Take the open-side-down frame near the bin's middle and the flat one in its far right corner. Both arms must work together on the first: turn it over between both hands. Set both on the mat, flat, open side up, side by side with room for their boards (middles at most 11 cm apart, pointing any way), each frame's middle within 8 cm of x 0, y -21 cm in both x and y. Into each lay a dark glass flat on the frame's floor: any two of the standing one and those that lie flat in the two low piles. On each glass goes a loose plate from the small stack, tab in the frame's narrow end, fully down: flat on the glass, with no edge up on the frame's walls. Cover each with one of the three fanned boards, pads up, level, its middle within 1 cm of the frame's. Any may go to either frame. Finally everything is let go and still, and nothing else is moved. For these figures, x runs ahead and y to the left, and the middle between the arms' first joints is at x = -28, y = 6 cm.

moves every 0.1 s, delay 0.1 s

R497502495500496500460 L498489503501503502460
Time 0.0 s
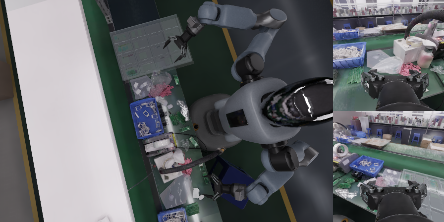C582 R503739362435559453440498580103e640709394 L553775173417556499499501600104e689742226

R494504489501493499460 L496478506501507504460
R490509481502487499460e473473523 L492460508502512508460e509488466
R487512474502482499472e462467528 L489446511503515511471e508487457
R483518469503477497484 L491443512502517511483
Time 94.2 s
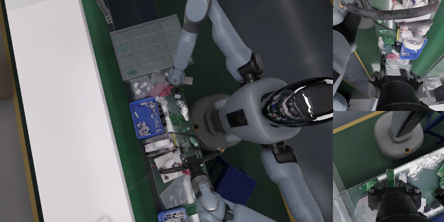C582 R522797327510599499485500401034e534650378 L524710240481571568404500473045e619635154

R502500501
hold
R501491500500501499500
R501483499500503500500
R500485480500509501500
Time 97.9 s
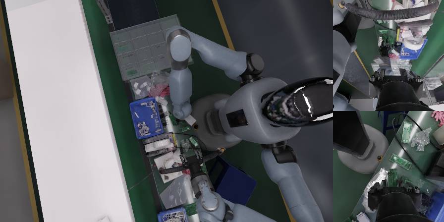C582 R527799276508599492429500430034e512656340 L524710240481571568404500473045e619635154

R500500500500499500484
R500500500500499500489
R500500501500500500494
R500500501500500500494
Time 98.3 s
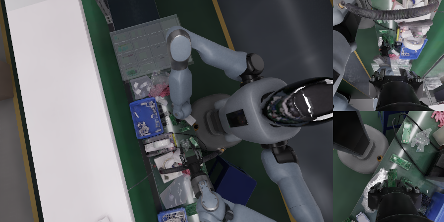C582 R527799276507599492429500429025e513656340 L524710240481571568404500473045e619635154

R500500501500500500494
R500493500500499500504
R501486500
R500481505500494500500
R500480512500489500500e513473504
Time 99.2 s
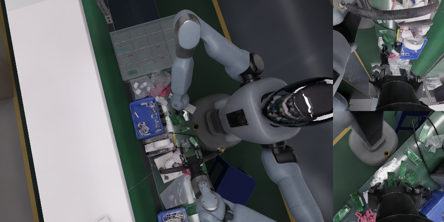C582 R524791292509599494452499412025e521644350 L524710240481571568404500473045e619635154

R495499552500483499500
R495499546500485499500e519498534
R496502533500488500500e513503526
R496506524500491500500
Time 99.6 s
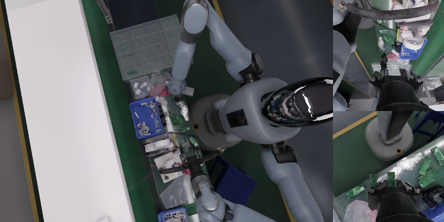C582 R522791312511599497476500403025e528641361 L524710240481571568404500473045e619635154

R498510512500493500500
R499512504500495500500
R501511500500497500500
R500508499
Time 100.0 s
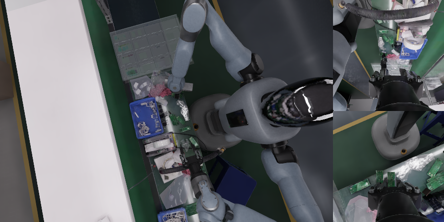C582 R522795317511599499485500401025e528643364 L524710240481571568404500473045e619635154

R500506498
R499505498
R499503498
hold
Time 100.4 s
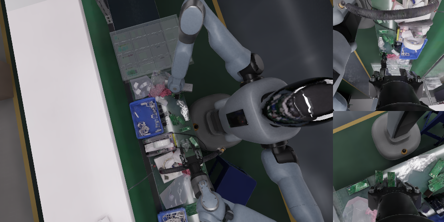C582 R522797317511599499486501401025e526645363 L524710240481571568404500473045e619635154

hold
hold
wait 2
R500500500500500500514
R500500500500500500510
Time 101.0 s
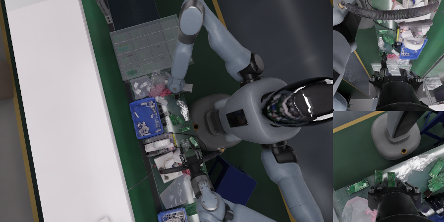C582 R522798317510599499486500401025e526645363 L524710240481571568404500473045e619635154

R500500500500500500507
hold
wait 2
R500494500
R500488500
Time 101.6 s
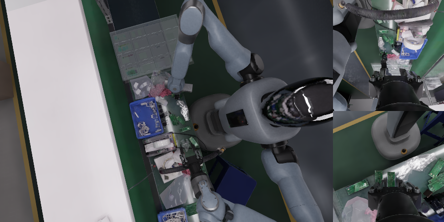C582 R521797316510599499486500401035e527645363 L524710240481571568404500473045e619635154

R501479501
R501474501
R499472500
R499473500
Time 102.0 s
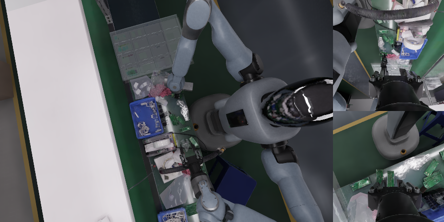C582 R521789316510599499486500401035e531639365 L524710240481571568404500473045e619635154

R500479500e516491511
R500484500e512495511
R501490499
R501494499
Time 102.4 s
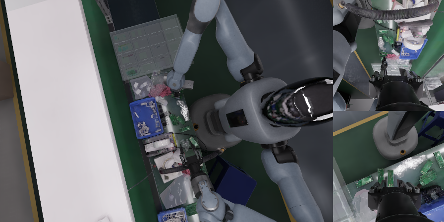C582 R520781316510599499486500401035e537636368 L524710240481571568404500473045e619635154

R502498500
R502499500
R502500500
R502500500
R502500500
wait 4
R500511501
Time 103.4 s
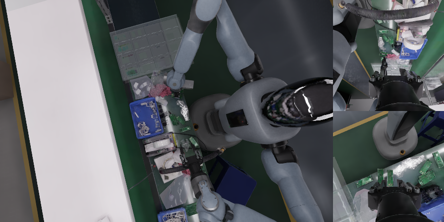C582 R520780316510599499486500401035e537636368 L524710240481571568404500473045e619635154

R499523502
R497530502
R496531502
R496525502e485520499
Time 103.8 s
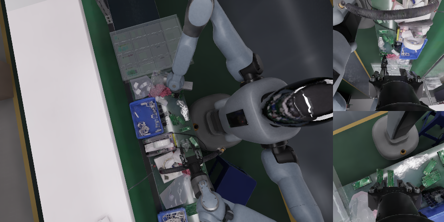C582 R520787316511599499486500401035e533640367 L524710240481571568404500473045e619635154

R497519502e489516500
R497512500
R498508500
R497506500
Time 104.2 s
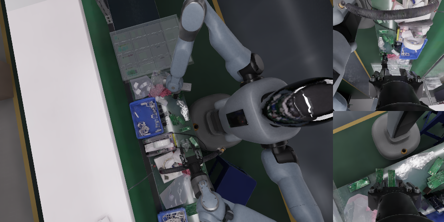C582 R520796317511599499486500401035e528646366 L524710240481571568404500473045e619635154

R498505500
R497503499
R497501499
R497501500
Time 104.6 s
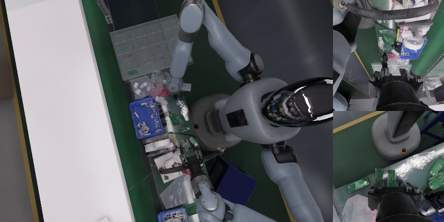C582 R520797317511599499486500401035e527647366 L524710240481571568404500473045e619635154

R498500500
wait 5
R500500500500500500484
R500500500500500500484
R500500500500500500489
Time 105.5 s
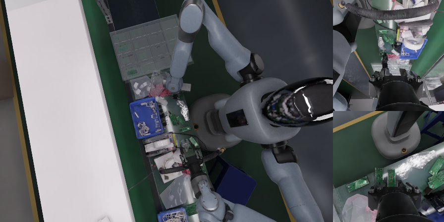C582 R519797317511599499486500401028e527647366 L524710240481571568404500473045e619635154

R500500500500500500494
R500500500500500500494
R500500500500500500494
R500500500500500500504
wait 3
R500499500
R501497500
R504497499
R508498499
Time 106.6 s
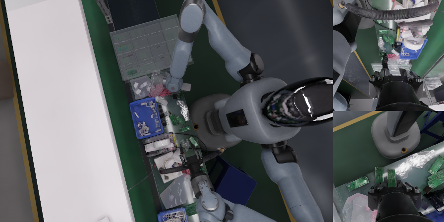C582 R519797317510599499486500401025e527647366 L524710240481571568404500473045e619635154

R508500500
R506502500
R504503500
R504503500
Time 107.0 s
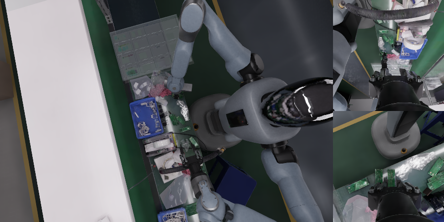C582 R521797317510599499486500401025e527647366 L524710240481571568404500473045e619635154

R502502499
R502501499
R502500499
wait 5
R500500500500500500514
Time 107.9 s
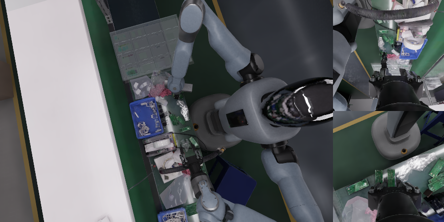C582 R521797317510599499486500401025e527647366 L524710240481571568404500473045e619635154

R500500500500500500510
R500500500500500500507
hold
hold
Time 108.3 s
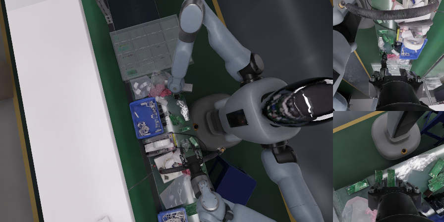C582 R522798317510599499486500401034e527647366 L524710240481571568404500473045e619635154

hold
R500494500
R500488500
R499480500
R498474500
R497472500
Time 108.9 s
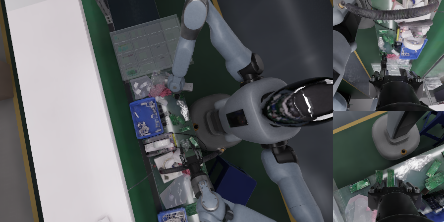C582 R521792316511599499486500401034e530643367 L524710240481571568404500473045e619635154

R497473500
R498479501e515492511
R498484501e512495510
R499490499
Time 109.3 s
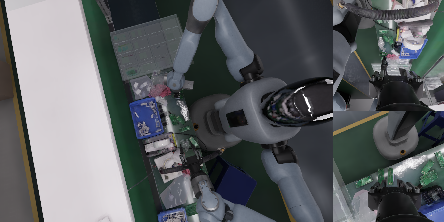C582 R520782316510599499486500401034e536638370 L524710240481571568404500473045e619635154

R499494499
R500497500
R500499501
hold
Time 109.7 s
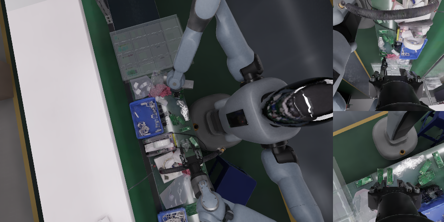C582 R520780316510599499486500401034e538638371 L524710240481571568404500473045e619635154

hold
hold
hold
hold
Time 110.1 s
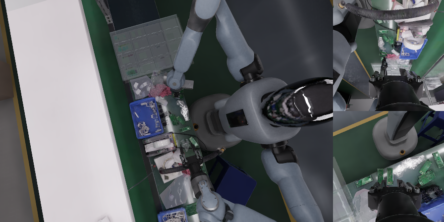C582 R520780316510599499486500401034e538638371 L524710240481571568404500473045e619635154

hold
hold
hold
hold
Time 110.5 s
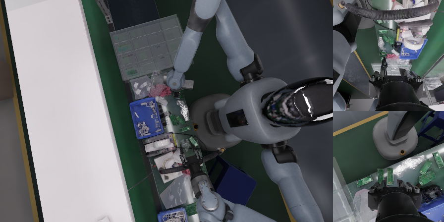C582 R520780316510599499486500401034e538637371 L524710240481571568404500473045e619635154

hold
hold
hold
hold
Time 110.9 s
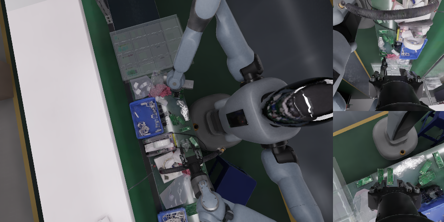C582 R520780316510599499486500401034e538637371 L524710240481571568404500473045e619635154

done
